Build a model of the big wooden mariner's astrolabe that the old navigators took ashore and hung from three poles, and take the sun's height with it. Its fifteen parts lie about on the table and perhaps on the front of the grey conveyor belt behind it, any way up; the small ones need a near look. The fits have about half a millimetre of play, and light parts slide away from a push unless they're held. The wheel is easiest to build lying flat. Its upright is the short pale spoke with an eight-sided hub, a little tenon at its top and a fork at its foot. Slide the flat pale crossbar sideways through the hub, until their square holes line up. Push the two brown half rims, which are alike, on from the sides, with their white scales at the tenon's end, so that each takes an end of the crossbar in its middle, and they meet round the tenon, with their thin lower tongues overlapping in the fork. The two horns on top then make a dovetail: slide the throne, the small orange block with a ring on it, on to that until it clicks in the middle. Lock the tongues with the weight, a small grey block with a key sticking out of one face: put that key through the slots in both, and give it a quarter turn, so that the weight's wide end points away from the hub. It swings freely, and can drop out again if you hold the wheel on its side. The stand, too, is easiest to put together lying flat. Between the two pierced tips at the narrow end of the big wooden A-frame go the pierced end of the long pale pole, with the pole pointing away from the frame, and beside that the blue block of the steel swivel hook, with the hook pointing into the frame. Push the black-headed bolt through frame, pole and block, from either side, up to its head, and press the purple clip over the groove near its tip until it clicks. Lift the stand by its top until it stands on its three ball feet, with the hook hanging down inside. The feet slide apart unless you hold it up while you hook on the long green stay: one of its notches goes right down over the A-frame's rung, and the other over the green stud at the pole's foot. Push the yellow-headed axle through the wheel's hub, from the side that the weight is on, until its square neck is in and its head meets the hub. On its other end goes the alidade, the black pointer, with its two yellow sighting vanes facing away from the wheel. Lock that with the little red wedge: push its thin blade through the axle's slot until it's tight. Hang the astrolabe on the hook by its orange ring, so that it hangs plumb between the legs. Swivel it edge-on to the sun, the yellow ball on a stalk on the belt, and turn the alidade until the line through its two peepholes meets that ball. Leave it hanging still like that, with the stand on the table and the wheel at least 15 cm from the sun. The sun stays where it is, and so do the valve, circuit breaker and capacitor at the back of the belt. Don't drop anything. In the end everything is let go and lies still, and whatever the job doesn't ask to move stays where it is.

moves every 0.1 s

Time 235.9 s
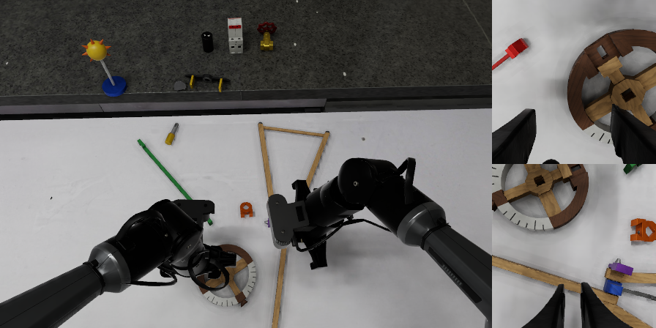C561 R519655299460592498491498600009 L477662288502600502600498497056

R528488502506521493500 L523484527503497494500
R522493503506517495500 L523486526502497494500
R520496505506517496500 L524489528502497494500
R520497506506517496500 L527490530501496493500
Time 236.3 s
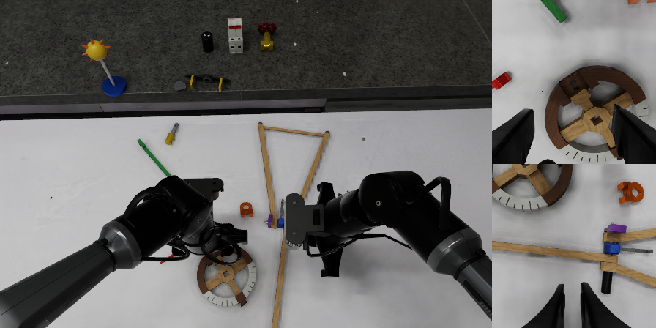C561 R527650297466594508510495599009 L483658297507600505600493500057

R520497507507517496500 L528490531502496493500
R520498508508517497500 L529495533502496492500
R520499509508517497500 L528499534501496492500
R519499510508516497500 L527502533501496493500
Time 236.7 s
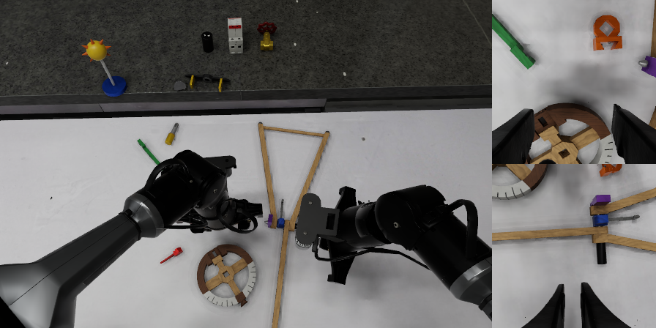C561 R533648297472594517528491596009 L491658308512599506599488504057

R513500510507511498500 L519499522501498494500
R513501511507510498500 L517500518501498495500
R513502512508511498500 L516500517501498495500
R514502512508511498500 L516500517502498495500
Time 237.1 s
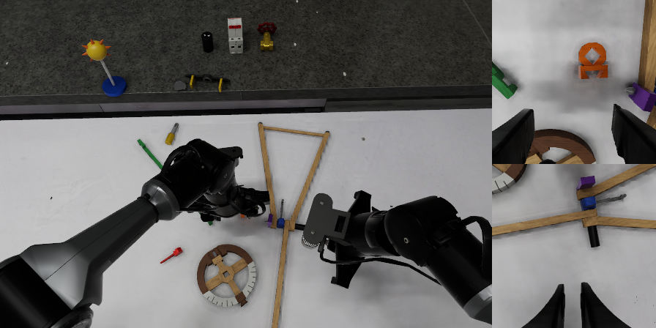C561 R537648296476594523540488591009 L494662314513599506599486506057

R512501513508510499500 L515499515502498495500
R509501513508507499500 L513496512502499495500
R509502513508507499500 L511494510502499495500
R509502514508507498500 L510493509502499495500
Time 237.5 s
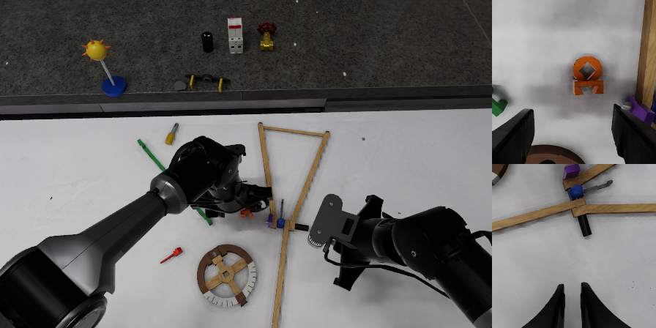C561 R540648296479594528548485586009 L495665316514599506599486507057

R510502514508508499500 L511493508502499495500
R510501514508508499500 L511493508502499495500
R509502514508507499500 L510492507502499495500
R508502515508506499500 L509490505502500495500
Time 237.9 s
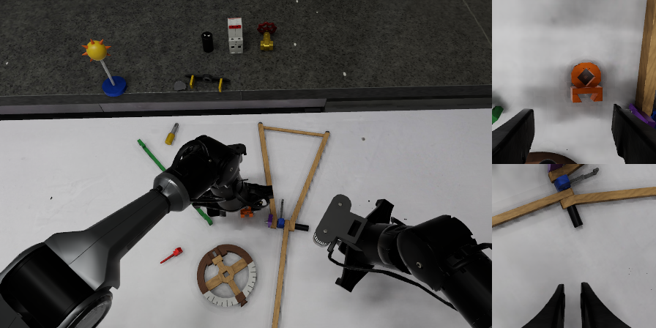C561 R543648295482593532556483581009 L496666317514599505599486508057

R505502515508503499500 L508489505502500496500
R503502515507501498500 L508488505503500496500
R501501515507500498500 L508488504503500496500
R500501515506499498500 L508488504503500496500
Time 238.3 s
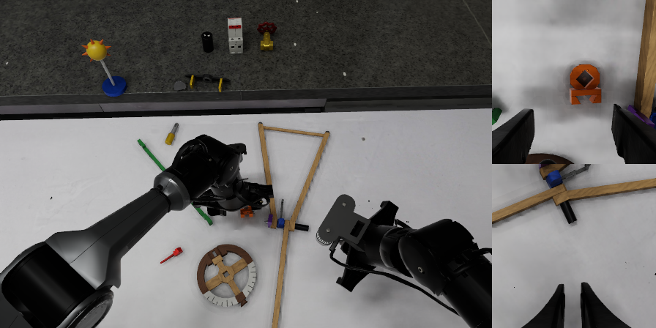C561 R545648296484593534559482578009 L496666318515599505599485508057

R499501514506498499500 L507489503502500496500
R498501514506498499500 L506490503502500497500
R499501512505498499500 L504492502502500498500
R499501509504498499500 L502495502
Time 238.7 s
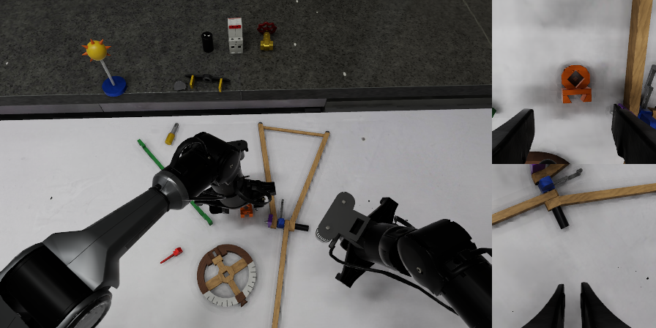C561 R545648298484591537559478578009 L498664318517598506598483508057

R499501506 L501497501
R499501503
hold
hold
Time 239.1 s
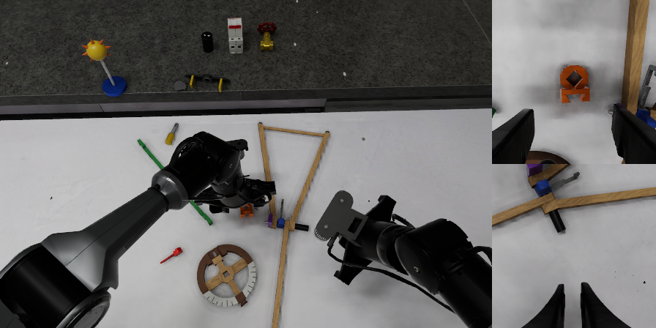C561 R544648299484591539558477578009 L498663318517598507598482508057

hold
hold
L502507500500500500478
L504514500500500500478
L505521500500500500490
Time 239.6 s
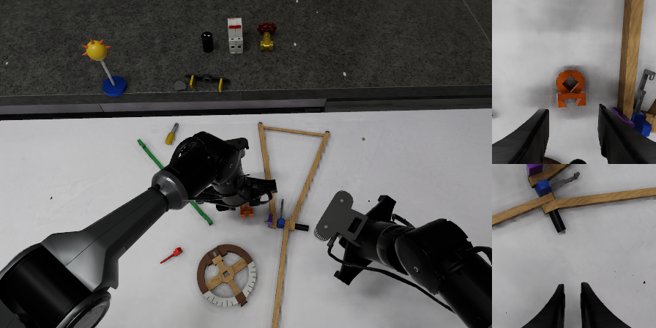C561 R544648299484591539558477578009 L499664320519598509598481508036

L504526499
L502528498
L502525497
L502521496
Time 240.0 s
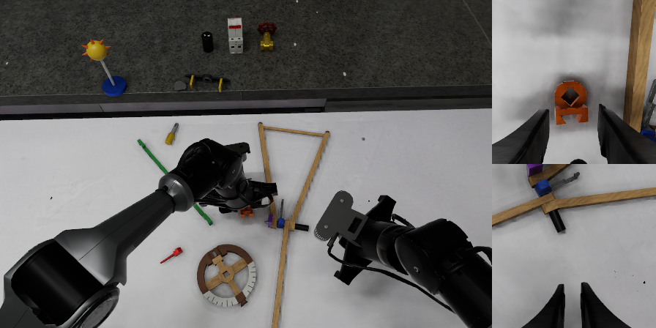C561 R544648299484591539558477578009 L499669320519598509598481508036

L502519496
L501518496
L501518496
L500517496
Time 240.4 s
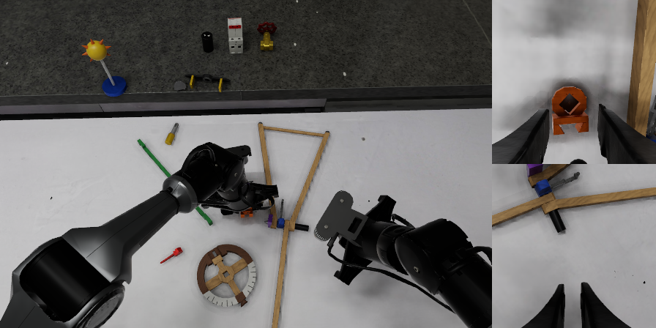C561 R544648299484591539558477578009 L500672321519598509598481509036

L500516496
L500513495
L500511495
L499509495
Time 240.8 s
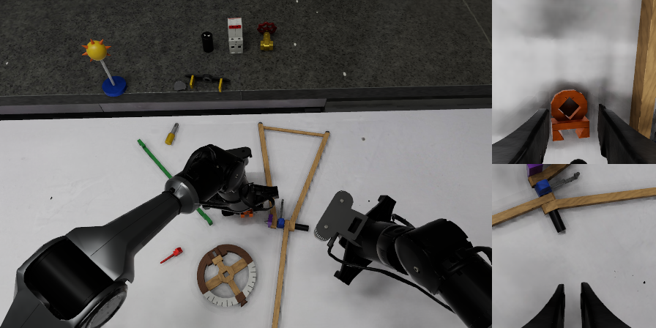C561 R544648299484591539558477578009 L500674321519598509598481509036

L499509495
L499509495
L499509495
L499507496498501501465
L499505497499500501465
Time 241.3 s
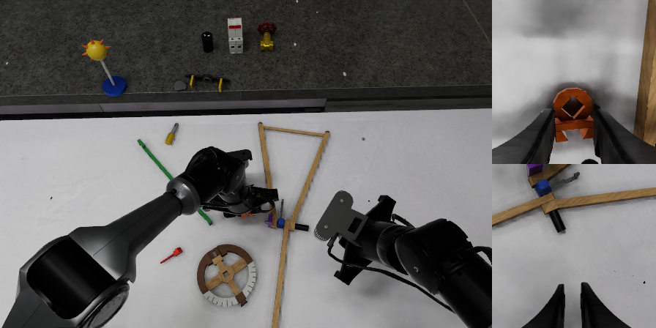C561 R544648299484591539558477578009 L500675320518598508598481508028

L500503498499500500473
L500502499499500500473
L500502499499500500473
L499502499
L499502499
L499502499
L499502499
L499502499
L499502500
L499502499
L499502499
L499502499
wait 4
L500501499500500501514
